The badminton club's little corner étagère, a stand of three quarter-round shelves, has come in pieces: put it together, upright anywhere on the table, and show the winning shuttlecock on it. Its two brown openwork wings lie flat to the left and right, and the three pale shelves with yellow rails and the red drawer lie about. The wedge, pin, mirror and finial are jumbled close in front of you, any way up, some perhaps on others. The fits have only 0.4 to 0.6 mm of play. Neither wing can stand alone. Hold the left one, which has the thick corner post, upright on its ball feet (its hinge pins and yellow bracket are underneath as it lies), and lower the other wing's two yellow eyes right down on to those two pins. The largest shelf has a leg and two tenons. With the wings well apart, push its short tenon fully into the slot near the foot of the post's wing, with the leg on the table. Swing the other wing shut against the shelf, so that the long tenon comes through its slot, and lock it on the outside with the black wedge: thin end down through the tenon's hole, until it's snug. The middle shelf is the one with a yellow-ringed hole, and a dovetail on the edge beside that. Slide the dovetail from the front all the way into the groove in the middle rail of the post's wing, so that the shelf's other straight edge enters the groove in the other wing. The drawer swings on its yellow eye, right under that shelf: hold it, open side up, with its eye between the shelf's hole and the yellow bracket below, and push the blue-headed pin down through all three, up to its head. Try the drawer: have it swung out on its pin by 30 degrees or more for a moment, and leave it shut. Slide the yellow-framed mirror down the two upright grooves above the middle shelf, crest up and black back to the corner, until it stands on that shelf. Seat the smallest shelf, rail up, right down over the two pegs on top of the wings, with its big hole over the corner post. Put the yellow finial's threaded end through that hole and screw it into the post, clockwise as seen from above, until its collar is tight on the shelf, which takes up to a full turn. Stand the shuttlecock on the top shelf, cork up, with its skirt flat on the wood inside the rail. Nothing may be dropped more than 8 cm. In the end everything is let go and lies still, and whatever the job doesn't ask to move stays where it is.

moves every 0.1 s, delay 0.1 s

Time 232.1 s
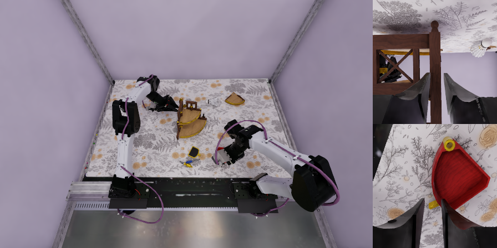C559 R553705322473595487451498587025 L482695393562577488522498597020

R503490492492515517500 L485484495507505503500
R503490490492516519500 L484479494509506503500
R503490489492517520500 L481473492512507504500
R503491487491517521500 L479471489513508504500
R502492486491518521500 L476470485515510505500
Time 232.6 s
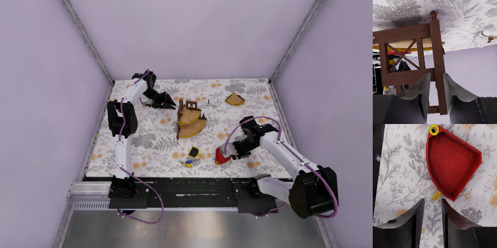C559 R557701324454588494475494597025 L478686391560580495530484594020

R501493487491518522500 L474470481515512506500
R499493488493517522500 L473472479516513508500
R498494490495516522500 L472473478516513508500
R494495490496512518500 L477483481512510507500
R494495492497512518500 L476484480512510508500
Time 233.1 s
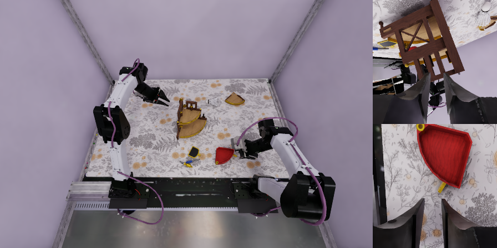C559 R562699324437578504502496600025 L470670385556583506543465583020

R495494495498513518500 L476484479513511509500
R495495495498512517500 L478490482510509508500
R497497497499513517500 L476486480512510509500
R496499498500513518500 L475484479513510509500
R496500498500512516500 L478491482510509509500
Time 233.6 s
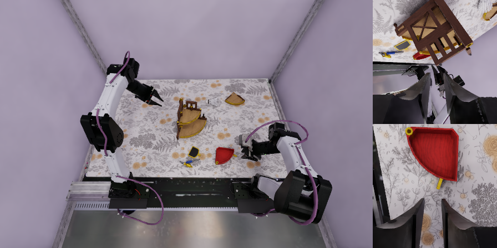C559 R565698324430569516520497598025 L464660377551585515555455570020

R497503500502513516500 L477489479512510510500
R497505502503513516500 L476488477513512511500
R496505502503510513500 L480496482509509510500
R497505504504510512500 L485500484509512511500
R496504505505509511500 L490507485509515512500
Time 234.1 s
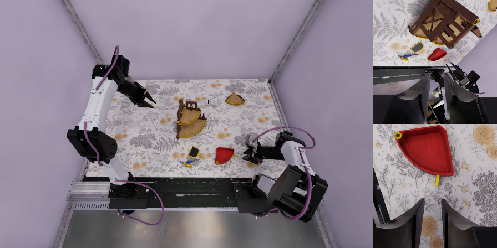C559 R567701325427561529536498593025 L458650369545585526567448554020

R498506505505511512500 L498519486507519513500
R500507507505512511500 L504524488507522514500
R493510508504508510500 L512528492507525514500
R487513508503505508500 L516530496507526513500
R485509505501502508500 L516532499507526513500
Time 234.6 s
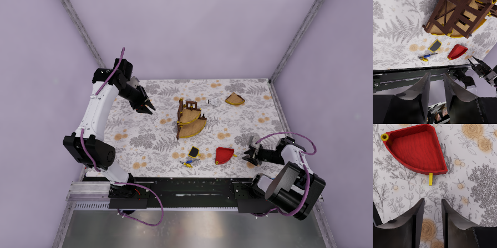C559 R568705326427556539546498589025 L460655361540589522584455531020

R487504502501501507500 L516533500507526513500
R491498502501501507500 L516533500508526512500
R491497500500501507500 L516533500507526512500
R490498498500501507500 L515533500507526512500
R490498498500501507500 L515531500508526512500
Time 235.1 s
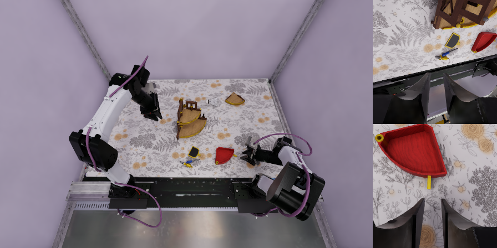C559 R567707327427555540546497589025 L466663357535592516593464503020

R490498498500501507500 L515533499507526512500
R490498498500501507500 L515534498507526512500
R491498498500501506500 L514533498507526511500
R494498499500500504500 L514533498507526511500
R497498500 L513532498507526511500
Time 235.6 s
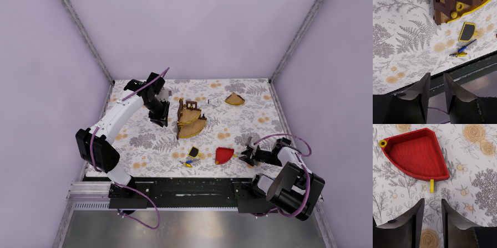C559 R565706326424551540547500588025 L472672352528595512592477467020

L514531498507527511500
L514531497507527511500
L513532496507527511500
L513533495506526511500
L512532495506526511500
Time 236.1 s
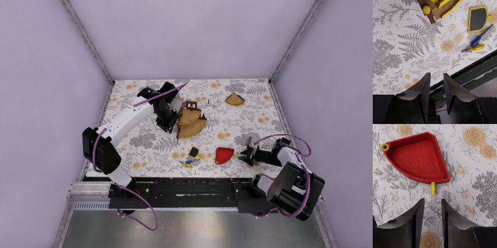C559 R565706327424550541547500588025 L477679346522597511577489438020

L513531495506526511500
L514531494506526511500
L517533490504526511500
L521535487503525512500
L526537484500522512500
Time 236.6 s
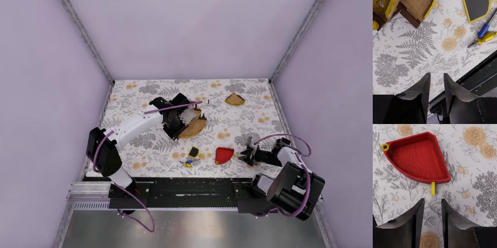C559 R565706327424550541547500588025 L482685340517598510554499416020

L530538481498518511500
L529537480496514511500
L529534479497512509500
L531530479497510508500
L532526480498509507500
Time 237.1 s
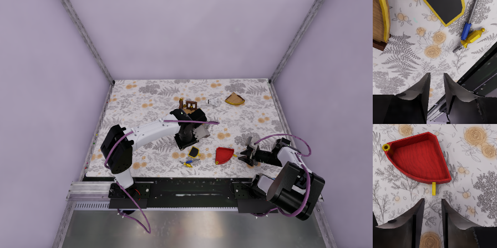C559 R564706326424550540547501588025 L492695330507600502534500406020

L527521487499506505500
L521520488499504505500
L516519489499502505500
L516519490500502505500
L515519490500502505500
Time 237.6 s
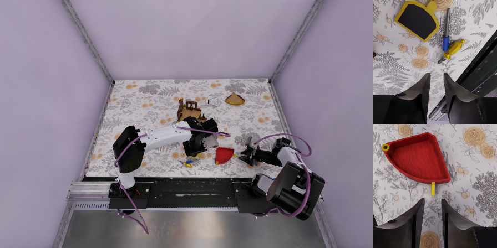C559 R565706327424550541547500588025 L500699324505600500525499403020

L511517493500501505500
L508517497500500504500
L506518500501499504500
L504520500500499504500
L505523500500499504500
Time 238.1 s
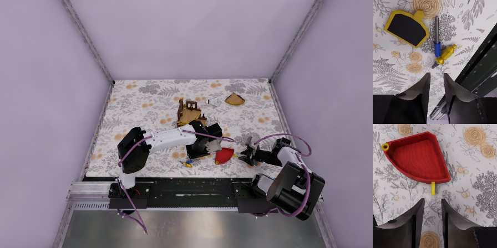C559 R565706326424551540547500588025 L502701322503600499522499403020

L504524499500499504500
L504524498500499504500
L502522498500499504500
L501520498500499504500
L499520498500499505500
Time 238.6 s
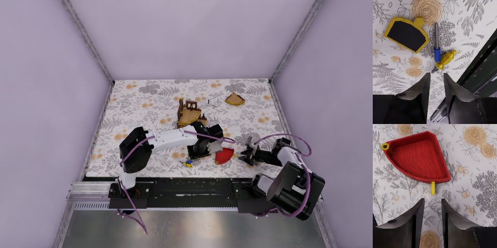C559 R565706326424551540547500588025 L504702322504600500522499402020

L498520498500499505500
L497520497500499505500
L497520497499499506500
L497517498499499505500
L498511499500499503500
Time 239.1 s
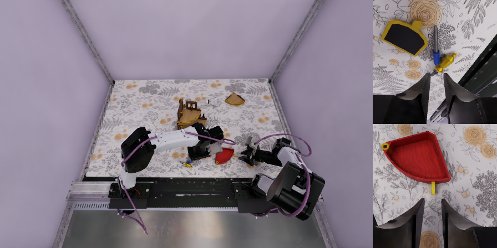C559 R565706326424551540547500588025 L503707321500600499522499402020

L500503501
L501498501
L501496501
L501496500
L501496500
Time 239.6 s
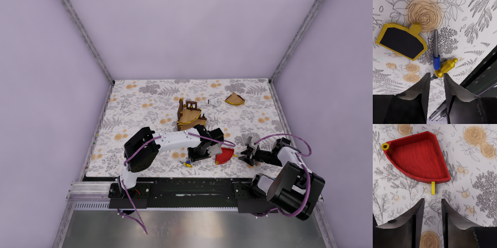C559 R565706326424551540547500588025 L503708321499600500523500403020

L501496500
L500497500
L501497500
L501497500
L501497500
L500497500
L500497500
L500497500
L500497500
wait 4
L501508501500501500500
L503514501500503500500
L504518502500504500500
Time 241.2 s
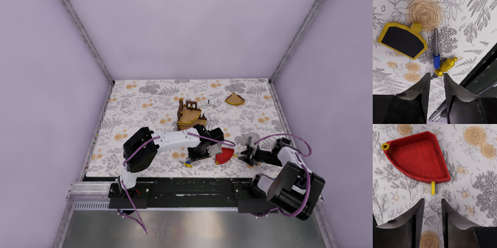C559 R565706326424551540547500588025 L503708321501600500523500403020

L503518501500504500500
L501520500500503501500
L499522500499503502500
L498523499499502503500
L498522500499502503500
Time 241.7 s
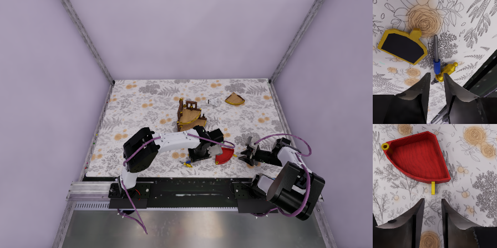C559 R565706326424551540547500588025 L504710322502600501521501402020

L497524499499502504500
L496525499498502504500
L496524499498502504500
L497521499498502504500
L497518499499502503500
